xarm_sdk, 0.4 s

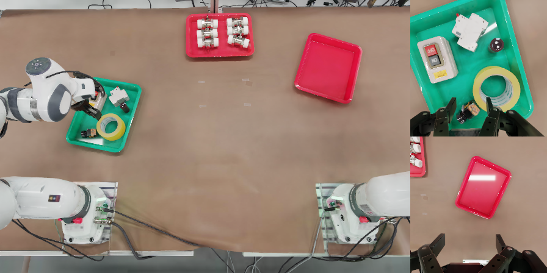R 546 -496 455, -8 -2 -100, 2 -100 1, 83. L 350 515 110, 0 2 -100, -49 -87 -2, 50. Camera -47 35 1040, 30 2 -95, 0 -100 -2
right.set_servo_cartesian([545.8, -495.6, 454.8, 179.2, 4.5, 1.3])
right.set_gripper_position(850)
left.set_servo_cartesian([350.4, 515.3, 110.4, -179.1, 0.5, -29.1])
left.set_gripper_position(512)

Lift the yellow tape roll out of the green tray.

left.set_servo_cartesian([351.9, 512.1, 91.4, -179.7, 0.2, -29.5])
left.set_gripper_position(515)
